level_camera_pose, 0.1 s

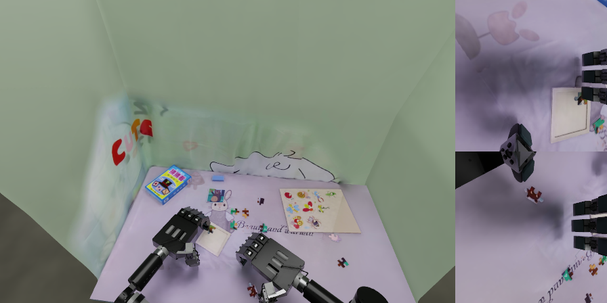R 110 818 204, 9 99 -14, 14 -15 -98, 98, tips -111 -47 142, -148 -158 134, -122 -178 135, -97 -198 127. L -118 851 320, 3 98 -19, -18 19 96, 114, tips -109 42 144, -160 172 128, -134 194 125, -108 213 119. Base. Camera 885, 0 71 71, 100 -1 0
R528705301509599486514485402098t500500500i500500500m500500500r500500500 L470713330503598481482519596114t500500500i500500500m500500500r500500500 B500500500

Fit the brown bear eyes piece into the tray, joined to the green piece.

R528705298508599485512484402098r501501500 L470713331503598481482519596114m500499500
